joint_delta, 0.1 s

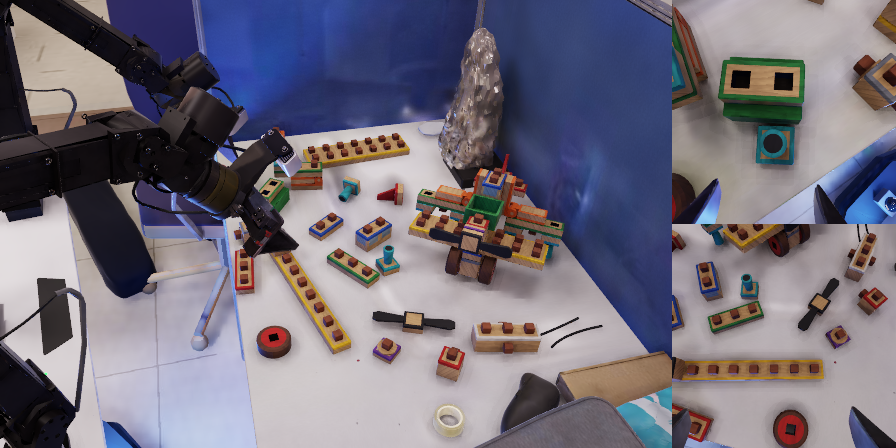R joints 24 75 65 -37 17 16, 351 -188 212, 68 3 -73, 5 -100 1, 88. L joints -8 92 53 -15 17 28, 373 178 71, 44 -42 -79, -69 -72 -1, 54. Camera 161 -819 740, 31 71 -63, 92 -40 0

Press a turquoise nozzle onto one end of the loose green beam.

L504515498505514516499
